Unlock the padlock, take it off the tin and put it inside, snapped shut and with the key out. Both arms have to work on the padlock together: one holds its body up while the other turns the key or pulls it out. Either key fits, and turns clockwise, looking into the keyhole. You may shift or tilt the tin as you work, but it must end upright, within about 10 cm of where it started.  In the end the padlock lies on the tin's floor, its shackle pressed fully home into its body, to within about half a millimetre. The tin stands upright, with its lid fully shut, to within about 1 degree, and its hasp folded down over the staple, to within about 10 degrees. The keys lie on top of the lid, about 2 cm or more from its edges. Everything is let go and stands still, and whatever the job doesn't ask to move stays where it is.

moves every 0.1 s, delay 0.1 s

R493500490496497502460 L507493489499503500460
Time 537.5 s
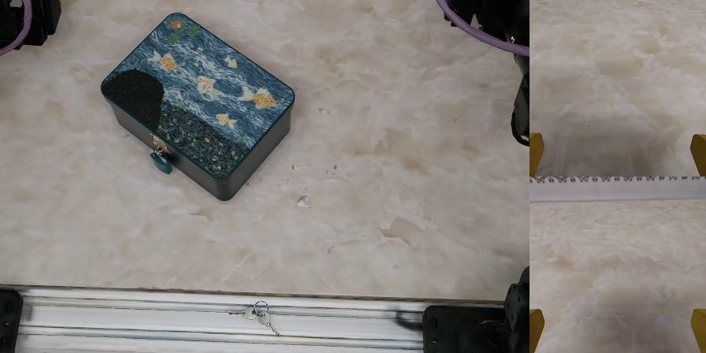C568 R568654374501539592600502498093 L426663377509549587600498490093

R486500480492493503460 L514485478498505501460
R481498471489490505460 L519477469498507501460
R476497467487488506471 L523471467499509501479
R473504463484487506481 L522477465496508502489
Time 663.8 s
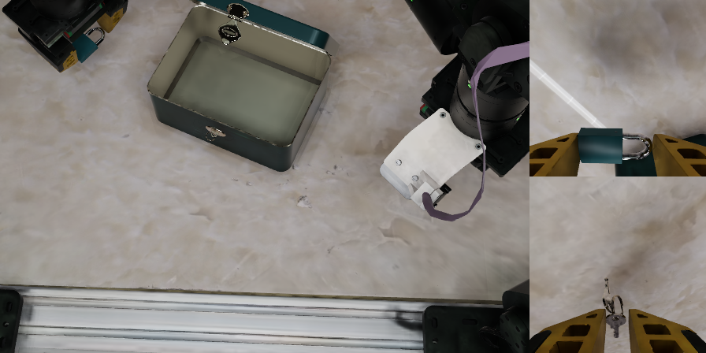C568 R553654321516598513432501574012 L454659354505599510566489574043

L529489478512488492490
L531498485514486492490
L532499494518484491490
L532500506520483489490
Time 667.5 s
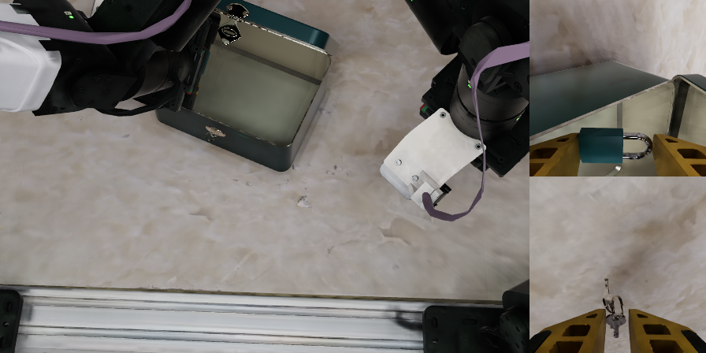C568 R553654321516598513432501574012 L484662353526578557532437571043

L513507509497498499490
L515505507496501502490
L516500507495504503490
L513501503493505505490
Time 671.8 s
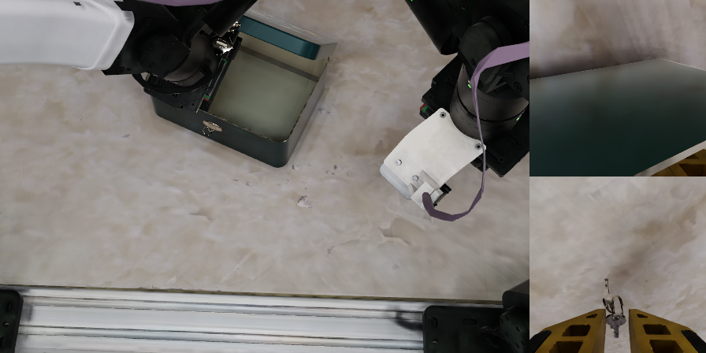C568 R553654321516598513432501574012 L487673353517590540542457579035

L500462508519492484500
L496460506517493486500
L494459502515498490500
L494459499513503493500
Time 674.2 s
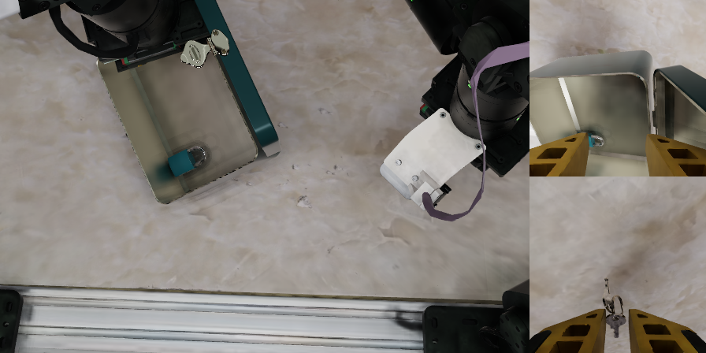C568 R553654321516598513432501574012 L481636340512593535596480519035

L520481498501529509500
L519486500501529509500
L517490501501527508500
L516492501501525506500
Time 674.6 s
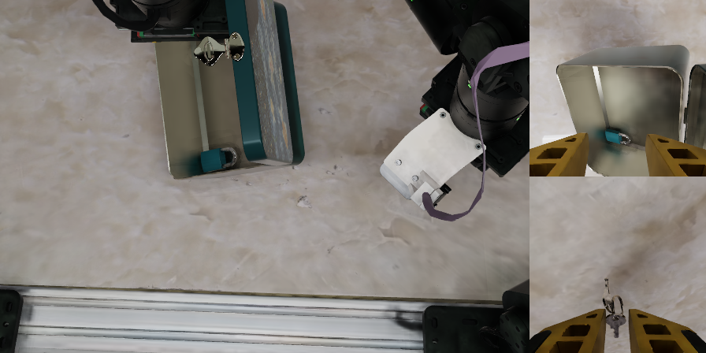C568 R553654321516598513432501574012 L487633341510595531599492492035

L514492500501521504500
L511490499501515501500
L511490499501513500500
L512490500501513500500
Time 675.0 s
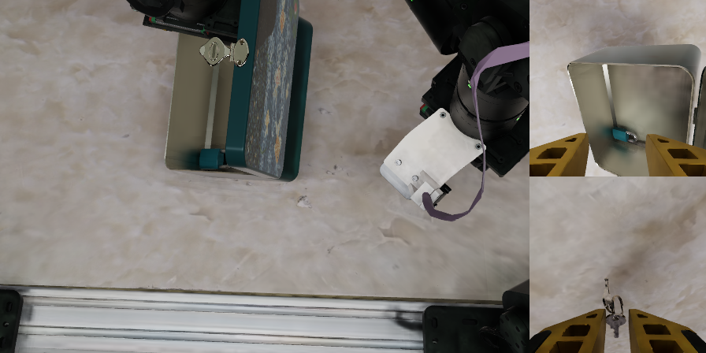C568 R553654321516598513432501574012 L490634342508596528597499474035

L514490501502514500500
L514491502501515501500
L511491500501511499500
L509490499502507498500
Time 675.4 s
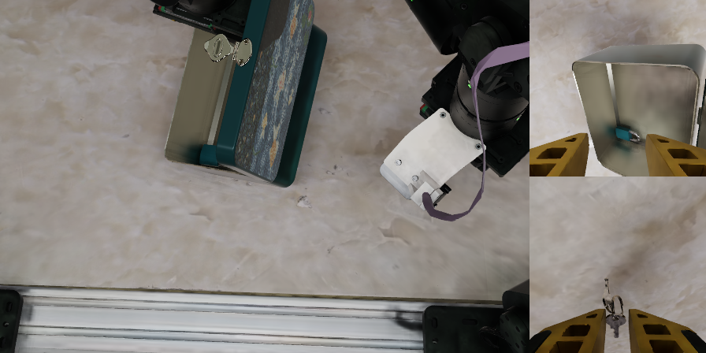C568 R553654321516598513432501574012 L492634343508596526593503462035

L506490496502504497500
L505490497502503497500
L505490497502502497500
L505490497502502496500
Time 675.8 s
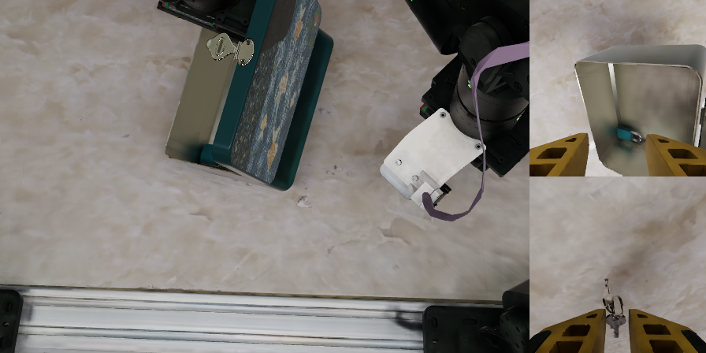C568 R553654321516598513432501574012 L493634343508596526591503459035

L504490498502501496500
L504490498502501496500
L503490498501501497500
L502491498501500497500
L501491499
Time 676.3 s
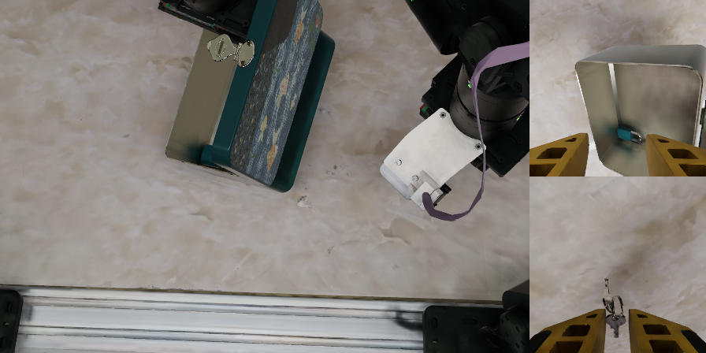C568 R553654321516598513432501574012 L493634343509596526591503458035

L500492499
L500493499
L500495500
hold
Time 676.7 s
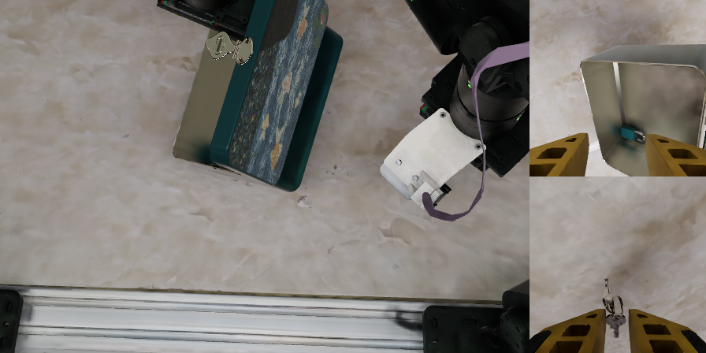C568 R553654321516598513432501574012 L493632342510596527591502458035

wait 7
L498501500
L496500500
L491500499
L485499499
L478500497
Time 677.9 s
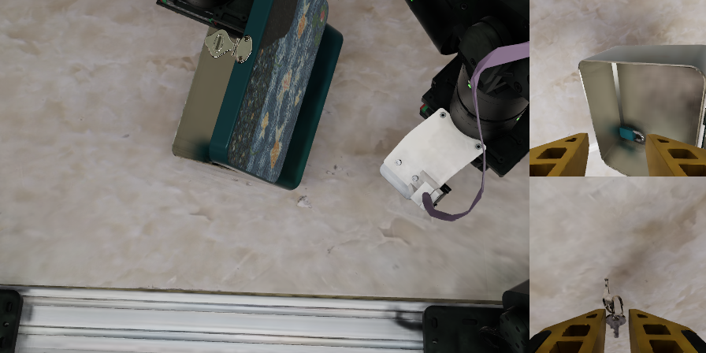C568 R553654321516598513432501574012 L493631342511596527591501458034

L472503497500499502500
L468506498
L467507499499499502500
L466508499
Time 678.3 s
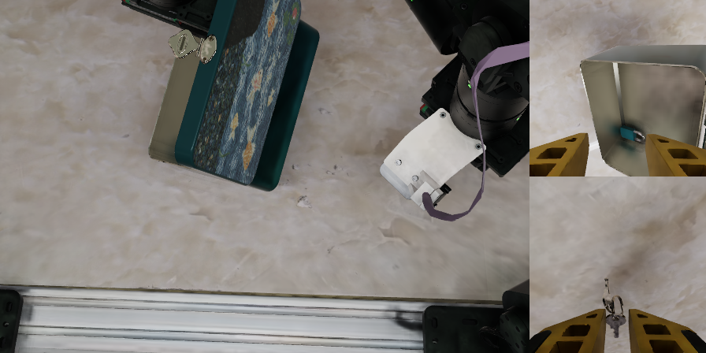C568 R553654321516598513432501574012 L485629341511596527591501460034

L465507500500499501500
L465507499
L466507499
L467508500500500500500
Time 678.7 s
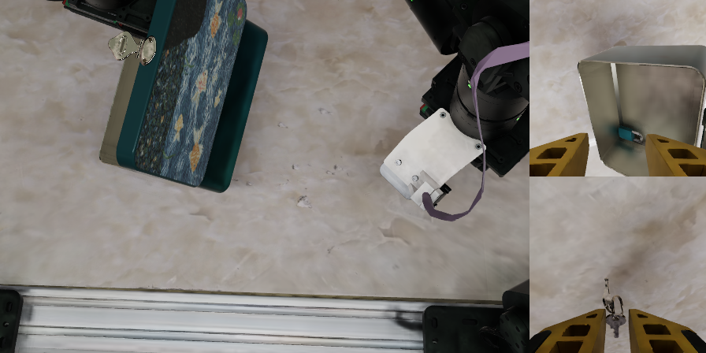C568 R553654321516598513432501574012 L473628340510596527593501462034

L468509501
L470510501
L473510501500501500500
L482510502
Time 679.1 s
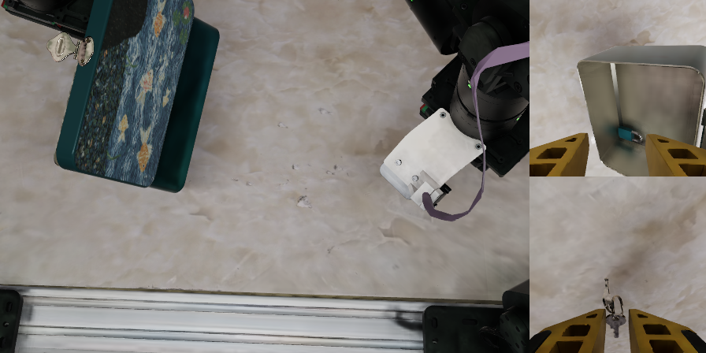C568 R553654321516598513432501574012 L462628339509596527594501465034

L486510502
L488511502
L487511502
L491510503
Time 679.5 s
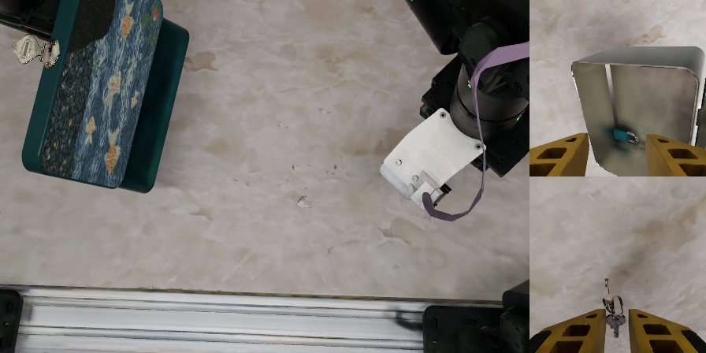C568 R553654321516598513432501574012 L456628339510596527594500465034

L493510503
L493511502500501501500
L492512502
L492511503
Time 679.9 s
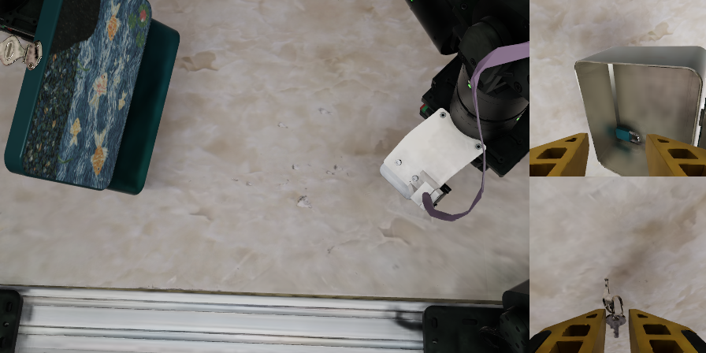C568 R553654321516598513432501574012 L454628338510596527594501465034

L493511504
L493511503
L496511503
L498511503
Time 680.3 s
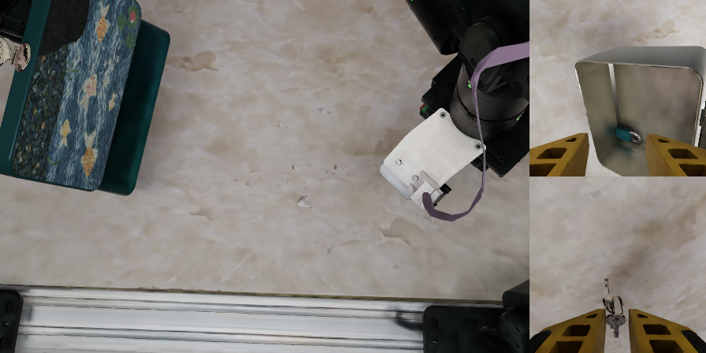C568 R553654321516598513432501574012 L451628338509596527594501466034

L500510504
L500511504
L500510504
L500510504
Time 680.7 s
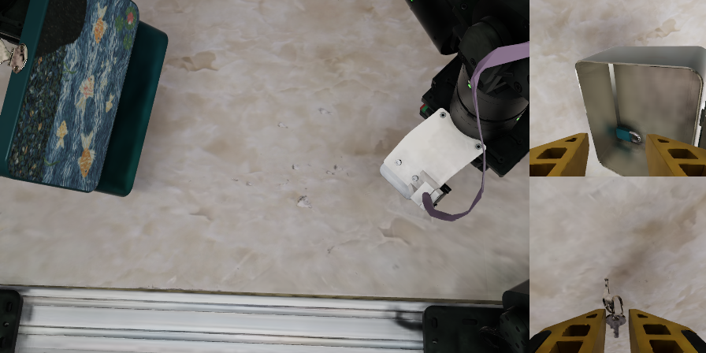C568 R553654321516598513432501574012 L451629338509596527594501465034

L500508504
L501505504
L502502503
L501502501
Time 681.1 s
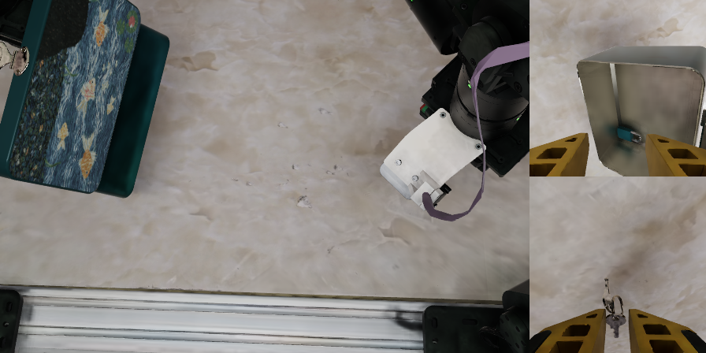C568 R553654321516598513432501574012 L451631339509596527594501465034

L500502500
L500502499
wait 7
L504502500
L508504501
L517506504
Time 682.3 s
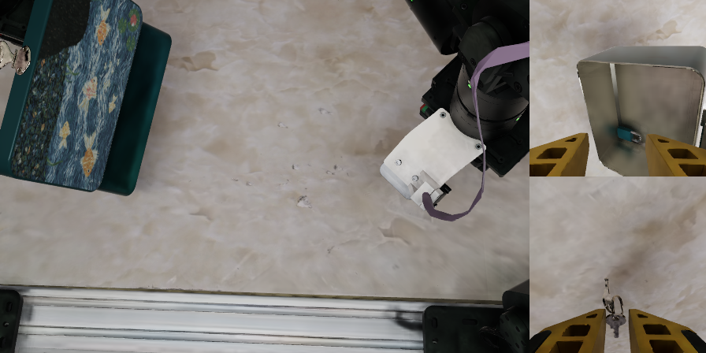C568 R553654321516598513432501574012 L451631339510596528593501464034

L526507507
L529505509
L528501512503497498500
L526495514505497499500
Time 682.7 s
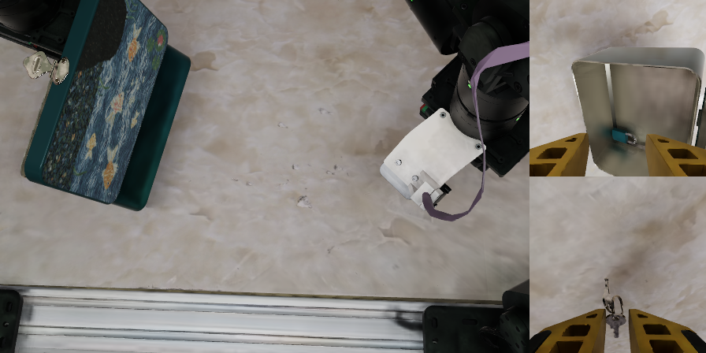C568 R553654321516598513432501574012 L458636338508597523592501462034

L524495514504497501500
L524495515504497504500
L523496515504496505500
L521498513504496507500
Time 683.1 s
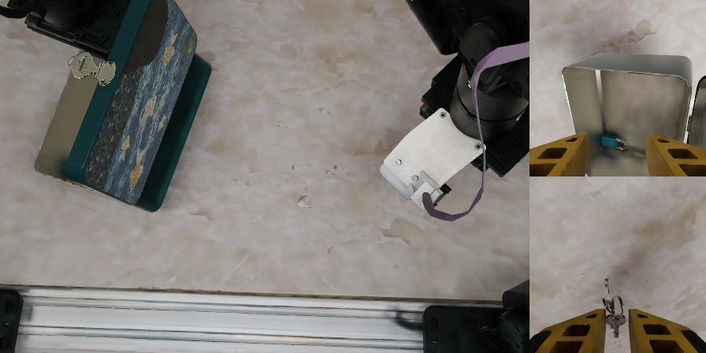C568 R553654321516598513432501574012 L466637340508597522592501461034

L518499511503496508500
L516501510503496509500
L514502509502497510500
L506500506502497508500
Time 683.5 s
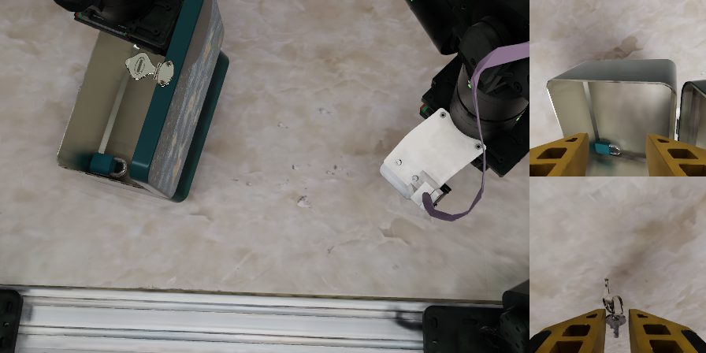C568 R553654321516598513432501574012 L475639343504597524592505462034

L503502503501497510500
L500504502500497511500
L502505502500497511500
L498504501500498510500
